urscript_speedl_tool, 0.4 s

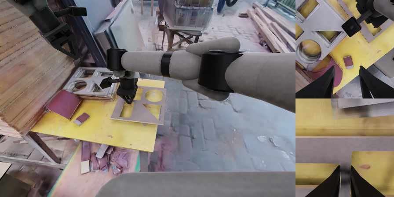R -79 464 442, 0 100 -1, 15 1 99, 14. L -240 236 432, 29 95 10, 66 -13 -74, 34. Base. Camera 482, 0 71 70, 100 0 0

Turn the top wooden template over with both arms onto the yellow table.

speedl(in_tool([-0.001, 0.000, 0.022, 0.00, 0.00, 0.00]), a=5) # right
rq_move(255) # right
speedl(in_tool([0.000, 0.000, 0.000, 0.00, 0.00, 0.00]), a=5) # left
rq_move(152) # left
set_base([0.000, 0.000, 0.000])
